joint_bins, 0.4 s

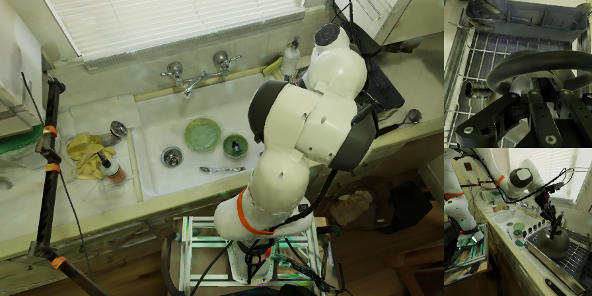R joints 6 3 -38 -127 -49 157 -107, 538 -364 259, 28 -55 -79, -90 -44 -1, 16. Camera -174 107 1075, 45 0 -89, 0 -100 0

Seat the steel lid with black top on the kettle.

126 135 128 130 131 133 127 0
